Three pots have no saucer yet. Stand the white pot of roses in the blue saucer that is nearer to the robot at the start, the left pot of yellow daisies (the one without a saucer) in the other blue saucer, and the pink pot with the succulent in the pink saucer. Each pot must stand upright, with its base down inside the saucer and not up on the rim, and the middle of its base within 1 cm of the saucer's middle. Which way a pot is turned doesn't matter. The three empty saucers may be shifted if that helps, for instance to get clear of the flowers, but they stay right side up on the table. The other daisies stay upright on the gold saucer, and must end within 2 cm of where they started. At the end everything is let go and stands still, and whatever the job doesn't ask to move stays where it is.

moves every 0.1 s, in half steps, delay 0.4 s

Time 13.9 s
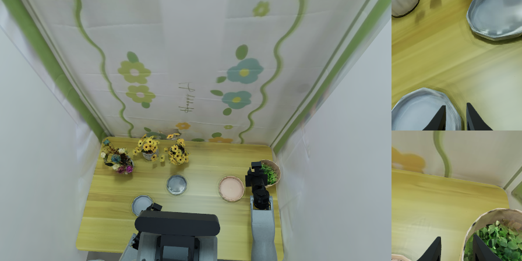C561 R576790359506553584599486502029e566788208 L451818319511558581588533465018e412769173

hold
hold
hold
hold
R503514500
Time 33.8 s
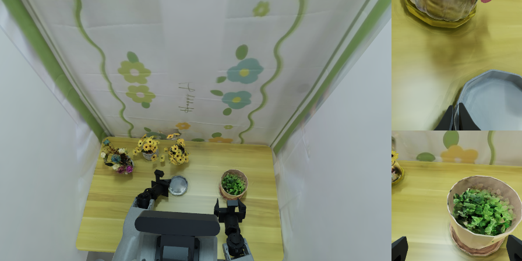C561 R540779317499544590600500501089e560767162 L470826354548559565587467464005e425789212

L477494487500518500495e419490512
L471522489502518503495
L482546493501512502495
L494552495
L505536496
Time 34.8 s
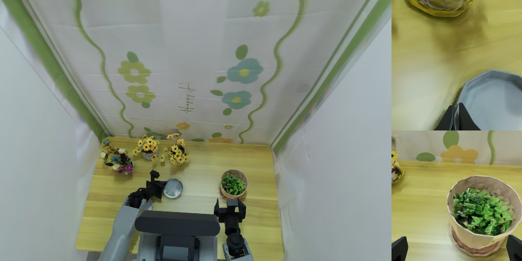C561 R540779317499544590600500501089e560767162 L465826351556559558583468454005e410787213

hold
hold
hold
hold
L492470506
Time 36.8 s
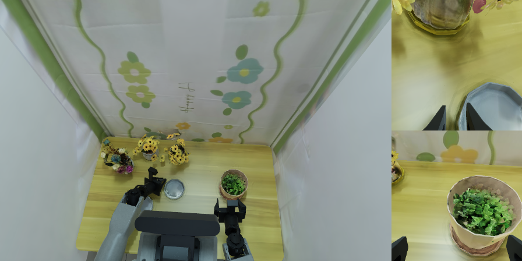C561 R540779317499544590600500501089e560767162 L463819353556558559582468453018e406786214

L437496487522486499514
L438494492520488500509
L432496494520486503516
L433496491521488501515
L434498490520488503509
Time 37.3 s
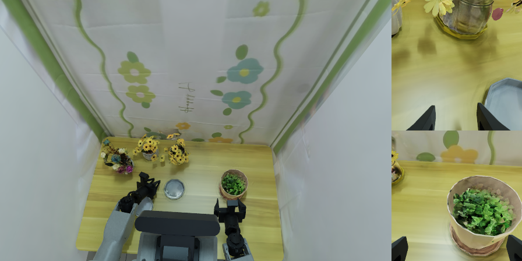C561 R540779317499544590600500501089e560767162 L452818352551547572586473456041e405784206

L427500493518488504516
L429496499521488504516
L426496502522488503509
L427500503521490504515
L428500508521492504514
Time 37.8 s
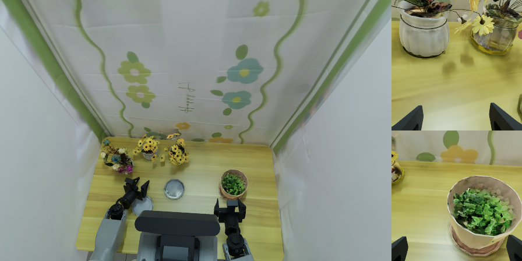C561 R540779317499544590600500501089e560767162 L435815351542532585591482462063e404781198

L430498511521492504509
L452498509514494505500
L463500511511496504500
L465496514512498503500
L467496516511498501500
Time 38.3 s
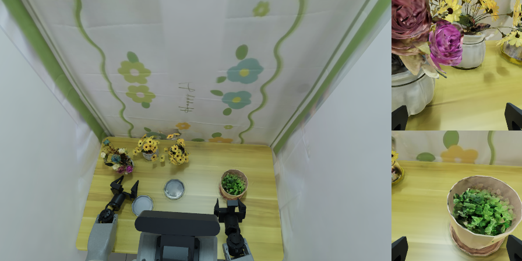C561 R540779317499544590600500501089e560767162 L417814352534516593594491467088e404780196

L465498514510498503500
L474496512508498501500
L480496510507500502500
L482494509506500501500
L480494507506498501500
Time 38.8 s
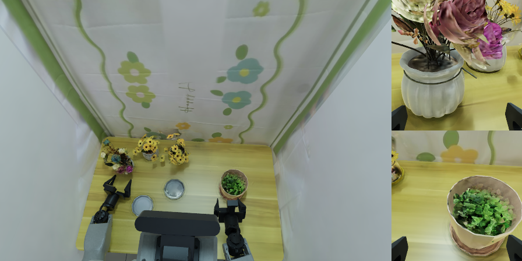C561 R540779317499544590600500501089e560767162 L408814354531508595595496470088e403780198

L480496507507498502500
L483496508507498502500
L489498506
L494496505
L497494502
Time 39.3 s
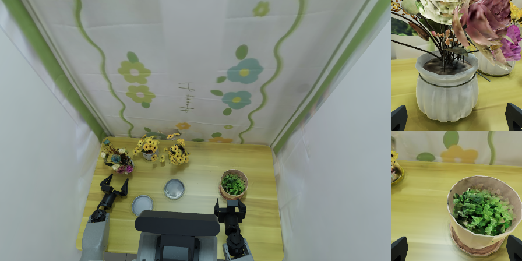C561 R540779317499544590600500501089e560767162 L404814356530504595595498470088e403781200

L497496502
L497496502
L498498501
hold
hold
hold
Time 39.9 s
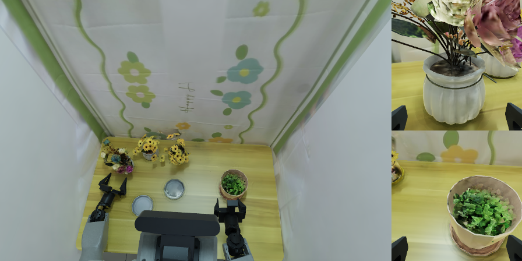C561 R540779317499544590600500501089e560767162 L403814357529502596596500471088e403782202

L504506522
L508510544
L513506556
L518500549
L512500536
L508502527
L510504523
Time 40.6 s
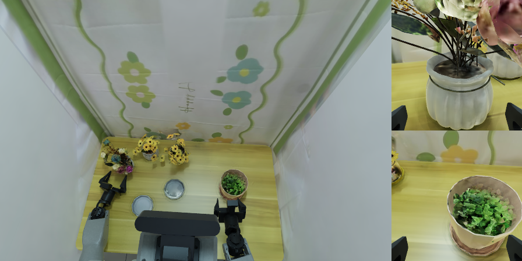C561 R540779317499544590600500501089e560767162 L402816361529502596596500471088e403783205

L509504518
L508502517
L507502515
L507504515
L508504517
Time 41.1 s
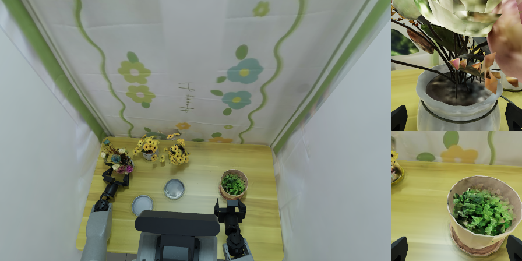C561 R540779317499544590600500501089e560767162 L405815369529501596596500471088e404785213

L507502512
L505500506497500500460
L504502502497500500460
L503502500498500501460
L503502500500500500460
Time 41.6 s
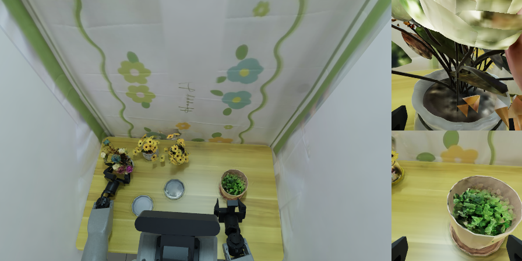C561 R540779317499544590600500501089e560767162 L406815372529501596596500471088e404786216

L503502500500500500460
hold
hold
hold
hold
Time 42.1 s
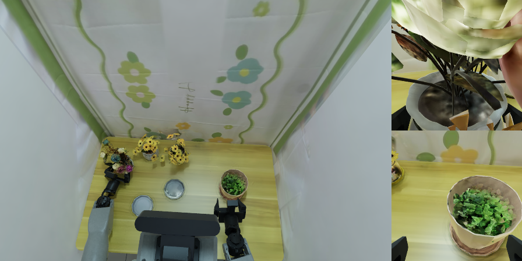C561 R540779317499544590600500501089e560767162 L406815373529502596596500471082e404786216

L506482488
L510462477
L524452459502504499490
L533456442
L520472454
L530480457503504500490
L542488456
L546476462504504499490
L556480465503506498490
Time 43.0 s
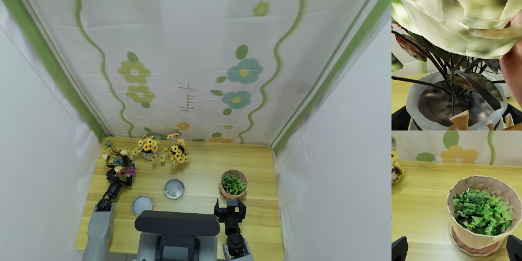C561 R540779317499544590600500501089e560767162 L412809366532504595595500468082e404784209

L560488464503506498490
L553486470504506499490
L557486472504504499490
L561486471504504499490
L555482476504504499490
